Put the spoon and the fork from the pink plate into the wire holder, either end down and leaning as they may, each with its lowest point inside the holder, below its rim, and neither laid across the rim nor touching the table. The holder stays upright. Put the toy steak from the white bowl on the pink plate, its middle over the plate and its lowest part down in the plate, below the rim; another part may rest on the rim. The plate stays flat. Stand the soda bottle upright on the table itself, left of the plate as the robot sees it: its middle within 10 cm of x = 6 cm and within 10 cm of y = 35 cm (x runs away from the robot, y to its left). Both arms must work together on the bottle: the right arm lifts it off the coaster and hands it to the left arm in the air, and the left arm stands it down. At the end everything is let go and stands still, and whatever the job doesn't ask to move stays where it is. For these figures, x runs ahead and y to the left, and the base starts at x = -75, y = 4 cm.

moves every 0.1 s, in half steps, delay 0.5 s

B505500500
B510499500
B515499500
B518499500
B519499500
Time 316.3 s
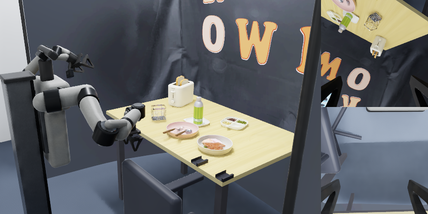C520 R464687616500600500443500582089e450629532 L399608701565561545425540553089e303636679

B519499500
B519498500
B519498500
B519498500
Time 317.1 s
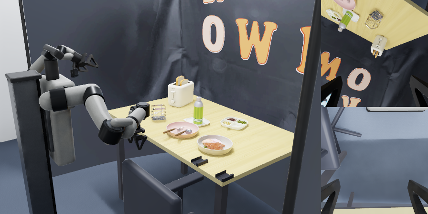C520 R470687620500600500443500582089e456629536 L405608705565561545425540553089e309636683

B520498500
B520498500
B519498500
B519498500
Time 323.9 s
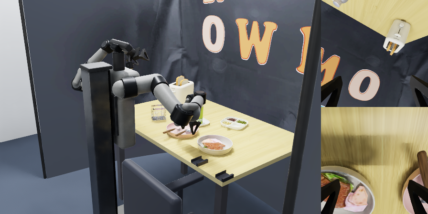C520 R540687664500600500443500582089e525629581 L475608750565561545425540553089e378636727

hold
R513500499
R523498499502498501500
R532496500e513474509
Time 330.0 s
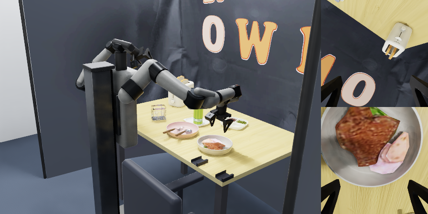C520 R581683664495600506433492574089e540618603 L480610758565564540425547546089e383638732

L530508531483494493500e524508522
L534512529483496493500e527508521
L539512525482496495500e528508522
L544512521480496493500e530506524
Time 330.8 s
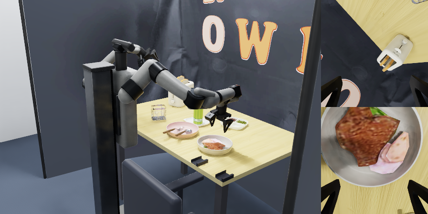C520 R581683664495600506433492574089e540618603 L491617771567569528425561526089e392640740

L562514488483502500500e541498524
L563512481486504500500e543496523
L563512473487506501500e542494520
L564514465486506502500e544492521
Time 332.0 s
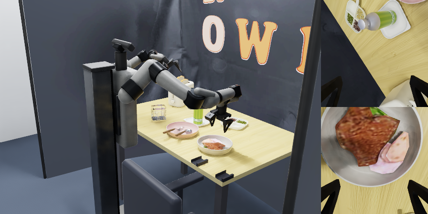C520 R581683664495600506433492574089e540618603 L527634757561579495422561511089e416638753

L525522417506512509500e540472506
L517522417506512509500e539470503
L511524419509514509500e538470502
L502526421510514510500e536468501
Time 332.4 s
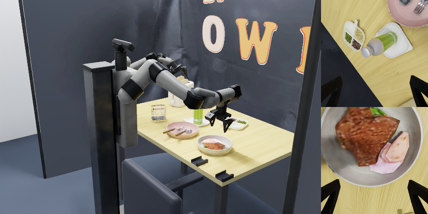C520 R581683664495600506433492574089e540618603 L535639742554583489418555516089e424634756

L496530426512512511500e533468499
L490532431513512509500e531468498
L482534438514512508500e527468497
L478534445514510508500e525468496
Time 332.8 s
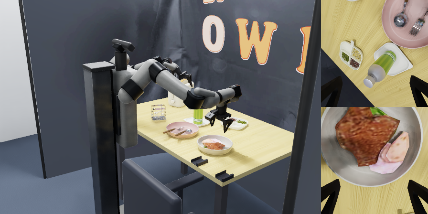C520 R581683664495600506433492574089e540618603 L539646724545588487415547526089e431628756

L473534449516510509500e523468495
L471532455517512507500e522468493
L467534464517510507500e519468494
L465534473515508506500e516470494
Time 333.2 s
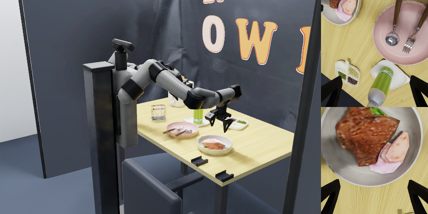C520 R581683664495600506433492574089e540618603 L536655708535593490415536538089e438622756

L465534477517510504500e515472493
L467530481517510504500e513472492
L466528486514508505500e513474492
L469526492515506503500e510476493
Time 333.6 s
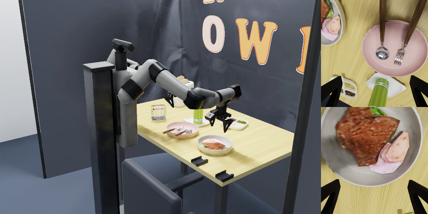C520 R581683664495600506433492574089e540618603 L528664698527596498416524548089e442616755

L468526497513506502500e507478493
L471522499513506502500e507480493
L477518501512504501500e506482495
L480514501509504501500e506484495
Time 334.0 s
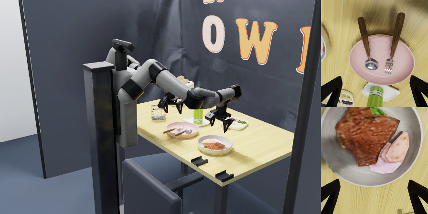C520 R581683664495600506433492574089e540618603 L519672693521598507418514556089e444611754

L482512504508504503500e503486495
L488510504507504500500e502490497
L493506503e502492497
L497504500e501496498
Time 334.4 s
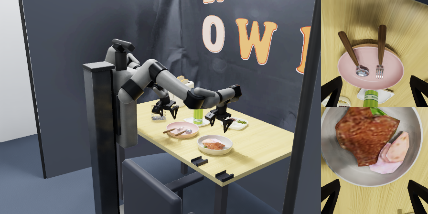C520 R581683664495600506433492574089e540618603 L511678692518597515420505560089e445606753

Le503498500
hold
L504498501
hold
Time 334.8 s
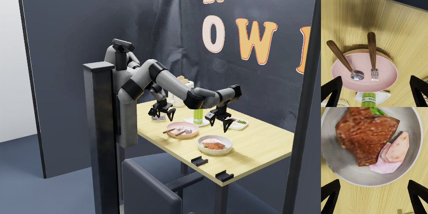C520 R581683664495600506433492574089e540618603 L507681693516597520422500563089e446604752

hold
hold
hold
L506530499500500500468
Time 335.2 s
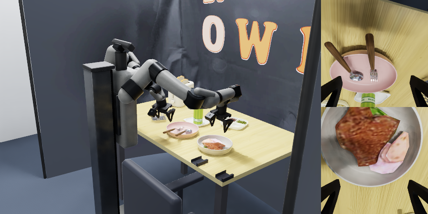C520 R581683664495600506433492574089e540618603 L507681693516597520422500563089e446604752

L510560500500498500468
L508574496500498503482
L507570490500500500479e536530487
L510570490498502499480e533532484
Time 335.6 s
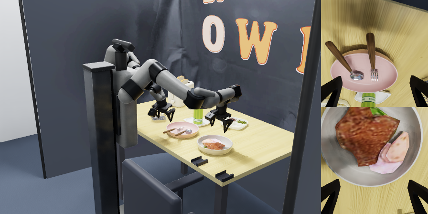C520 R581683664495600506433492574089e540618603 L507680693517597520422501563089e447605751

L506544495500502500489
L502524494
L501516491
L498524496
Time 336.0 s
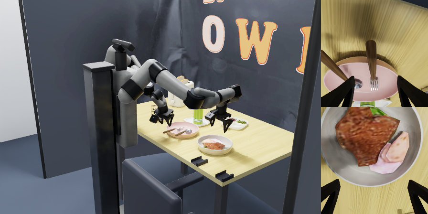C520 R581683664495600506433492574089e540618603 L509691693517596521421500561051e450609750

L497526498
L498516496499500502465
L499506494499500502465
L500502497499500502480
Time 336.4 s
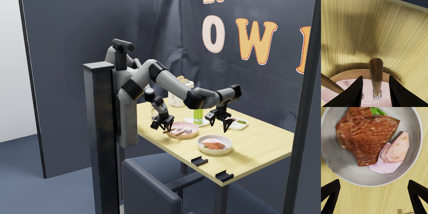C520 R581683664495600506433492574089e540618603 L511700693518596521422501562035e454613749

L497504498499500502485
L497504498500500500485
L498504499500500500485
L498460499
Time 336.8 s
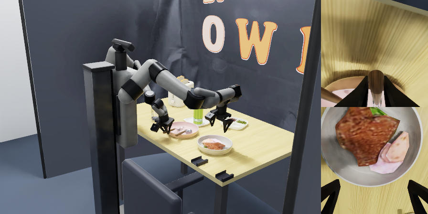C520 R581683664495600506433492574089e540618603 L510703693517596521421501562018e455615748

L498418499
L500388500
L500392507
L494440508
L497480505e497472498
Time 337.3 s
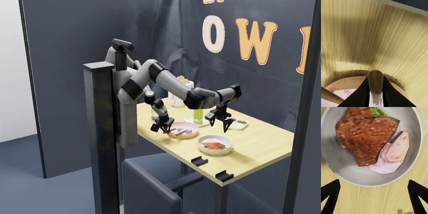C520 R581683664495600506433492574089e540618603 L510702692517596520421501562016e454613749

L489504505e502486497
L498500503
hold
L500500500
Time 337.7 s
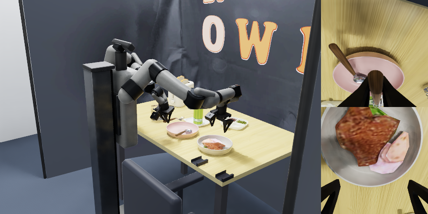C520 R581683664495600506433492574089e540618603 L511683691519596520422503562010e451605750

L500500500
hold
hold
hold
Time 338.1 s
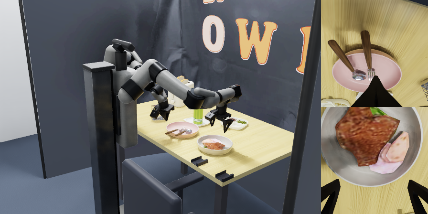C520 R581683664495600506433492574089e540618603 L510682692517596521422501562000e451602750

hold
L506530495500500500536
L511558488499500502536
L508570486499502502527
L508564481497502500507
L510564483
L506548487
L499532492
L499522494
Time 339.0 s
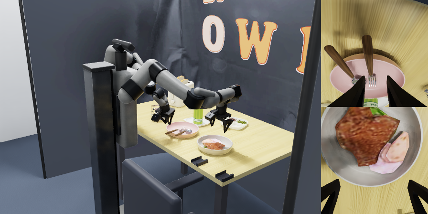C520 R581683664495600506433492574089e540618603 L512691691517596521421500562035e455607748

L501524498
L500516497500500500465
L500506497500502500465
L500500497500502500480
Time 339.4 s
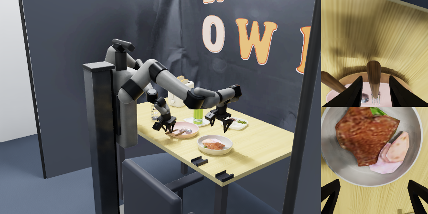C520 R581683664495600506433492574089e540618603 L513700690516597520421500562035e458614747

L498500499500502500485
L498500499500502500485
L498500499500502500485
L498458499
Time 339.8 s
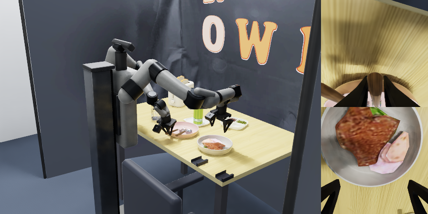C520 R581683664495600506433492574089e540618603 L513703689516597520421500561018e459616746

L498416499
L502392501
L500396510
L494442508e489446502
L495482507e498470496
L495502507
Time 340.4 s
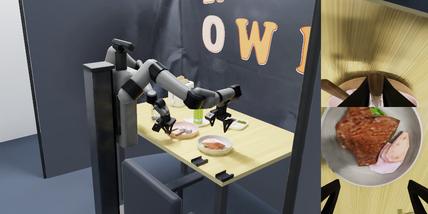C520 R581683664495600506433492574089e540618603 L513696688517597519422502563016e458612747

hold
hold
L491468523488486499490
L483434544476476500490
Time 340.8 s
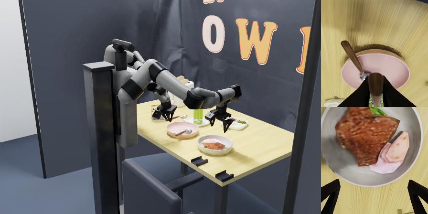C520 R581683664495600506433492574089e540618603 L514682689518596520422501563016e455602748

L485416560472472498490
L478424563473472500490
L474426558472474502490e389434498
L477424557472474502490e395426482
L483418562474472499490
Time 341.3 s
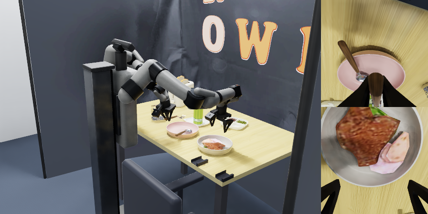C520 R581683663495600506433492574089e540618603 L512678691515598515419504558016e450600750

L488420562475472497490
L482436556473472500490
L487442557473472500490e436456462
L490450556473472500490e448462463
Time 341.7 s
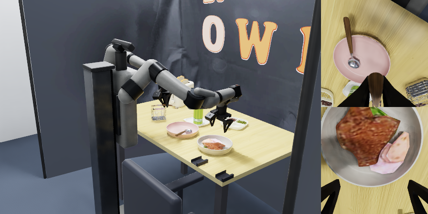C520 R581683663495600506433492574089e540618603 L508662701513599496409514540016e428590752

L495448555475472497490
L498456558473474496490
L497466567472474498490
L496482544483484500490
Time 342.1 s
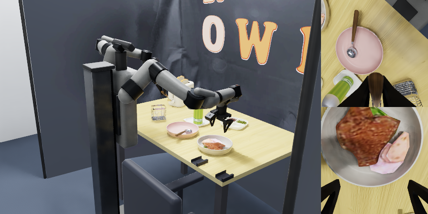C520 R581683663495600506433492574089e540618603 L504646713515596476403519516016e410580747

L498496538483484500490
L503500544474480502490
L506510561474476502490
L504514549477480501490
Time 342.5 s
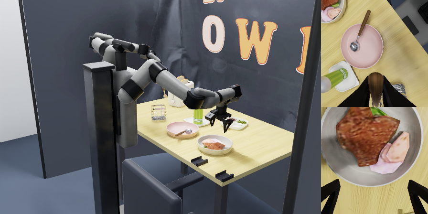C520 R581683663495600506433492574089e540618603 L504637725523589462403522492016e404576743

L505510531481486499490
L505504518491492499490
L505502513493494500490
L507500515491494499490
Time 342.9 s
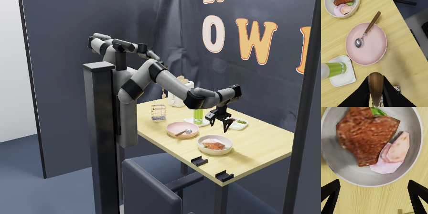C520 R581683663495600506433492574089e540618603 L505638736529583453405519475016e403577743

L506504519491492499490
L505504513491494499490
L506502509492496497490
L506500512492496497490
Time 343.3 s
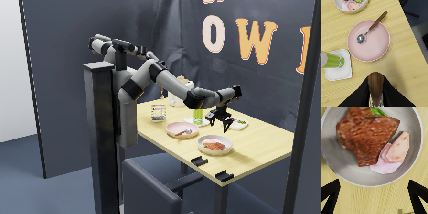C520 R581683663495600506433492574089e540618603 L505640740532579448407515466016e403579744

L506500512494494498490
L506500509494496498490
L505498503
L504498501
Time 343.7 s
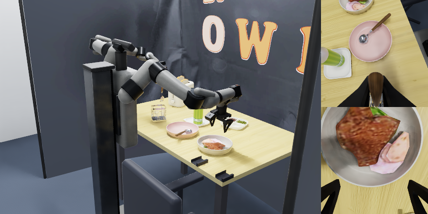C520 R581683663495600506433492574089e540618603 L505641743535576445409513461016e404580745

L504494498
L504494498
L502494497
L502496497
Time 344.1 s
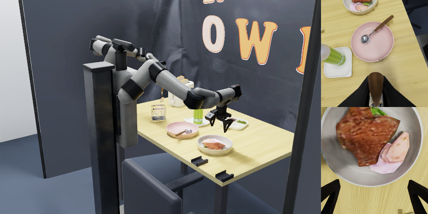C520 R581683663495600506433492574089e540618603 L506642746537574443411511457016e404581746

L501496498
hold
hold
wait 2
L499530504
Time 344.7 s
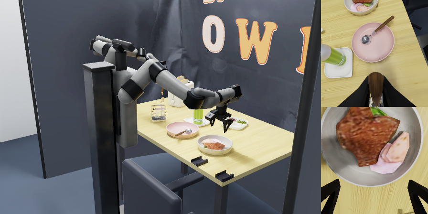C520 R581683663495600506433492574089e540618603 L506641746537573443411512457016e405581746

L498560510
L496566512
L494570508
L499566509
L497562508
L495542504
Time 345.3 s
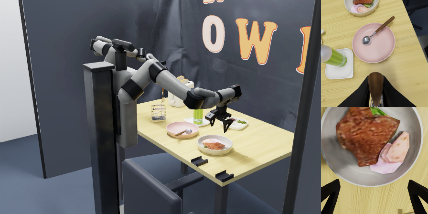C520 R581683663495600506433492574089e540618603 L507643746538572442410513457016e405582747

L498532503
L499532504
L497534505
L496530502
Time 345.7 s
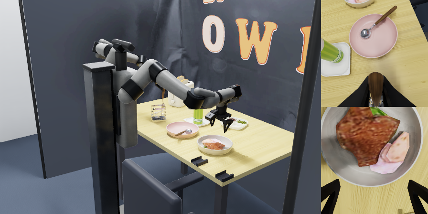C520 R581683663495600506433492574089e540618603 L507656748538572442411513457016e408587749

L498524503
L498522503
L498522503
L496522502
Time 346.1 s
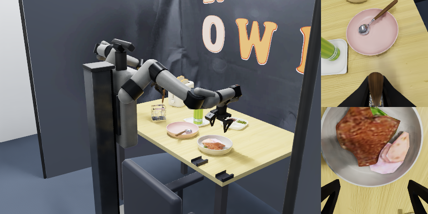C520 R581683663495600506433492574089e540618603 L506662749538572442411512457016e409590751

L497522500
L497518500
L497512500
L497506500
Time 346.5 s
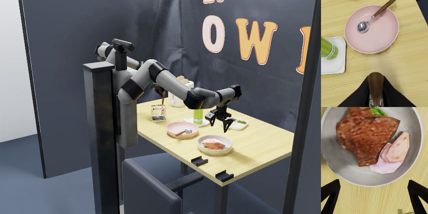C520 R581683663495600506433492574089e540618603 L506665750538572442411512457016e410591752

L496506502
L497504500
hold
hold
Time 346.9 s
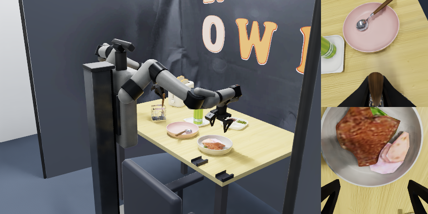C520 R581683663495600506433492574089e540618603 L506668750538572442411512457016e411593752

L499502502502500501519
L499502502502500501519
L500500500500500500516
hold
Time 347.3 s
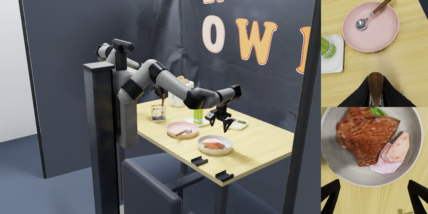C520 R581683663495600506433492574089e540618603 L506668750538573442410512457016e411593752

hold
hold
hold
L497454505
L492410511
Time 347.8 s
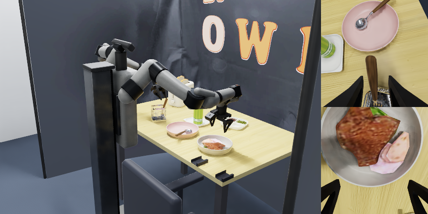C520 R581683663495600506433492574089e540618603 L506669750537573443410512457033e411593752

L499408494510506500500
L508434474519512501500
L513474440523522502500
L514500429527526504500
L513504450518516503500
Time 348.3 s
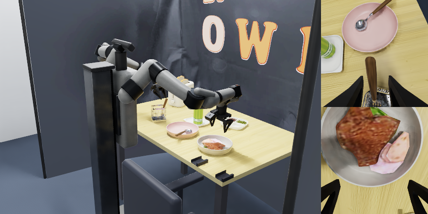C520 R581683663495600506433492574089e540618603 L505662750537572442410511457033e410590751

L517502451517516500500
L518506447526518501500
L515502447516518502500
L518500447517518500500
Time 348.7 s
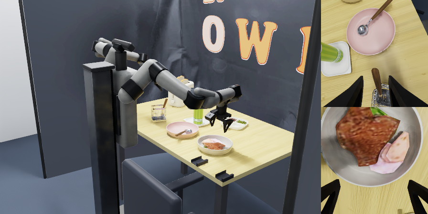C520 R581683663495600506433492574089e540618603 L507654744532580450407517468033e408584748

L517512448526518501500
L515504444517518500500
L518506444516518499500
L517516451526518501500
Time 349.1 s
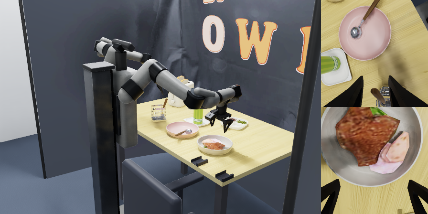C520 R581683664495600506433492574089e540618603 L510655731524587458403519484033e411584749

L514510446516518502500
L514510442516520502500
L515524452525518503500
L511518446518518503500
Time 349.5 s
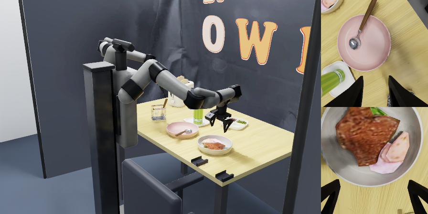C520 R581683663495600506433492574089e540618603 L513657725520593470402520495033e417585750

L513516440516518502500e559492493
L514526449523518502500e574490486
L516520450519518501500
L520518451520518499500
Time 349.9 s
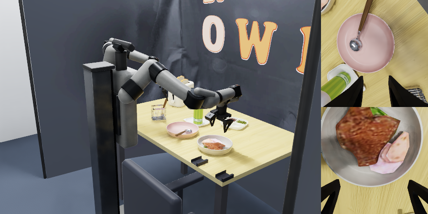C520 R581683664495600506433492574089e540618603 L517662715517597482402519510033e426585751

L519530452524516500500
L511530449519516504500
L513526448519518504500
L517528456520516502500
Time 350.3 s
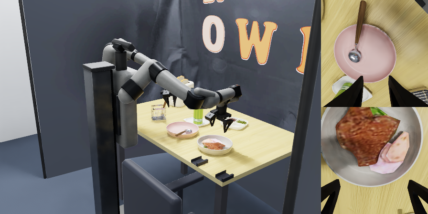C520 R581683664495600506433492574089e540618603 L518666704514599491404515523033e437585750

L513528450518516503500
L506514470512510501500
L507512480512508501500
L507514483512506501500
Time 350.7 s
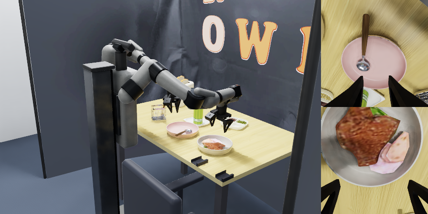C520 R581683664495600506433492574089e540618603 L522672694514599505407511536033e453587745

L505514476510508503500
L504510481509506501500
L504508488509504501500
L503508490506504502500
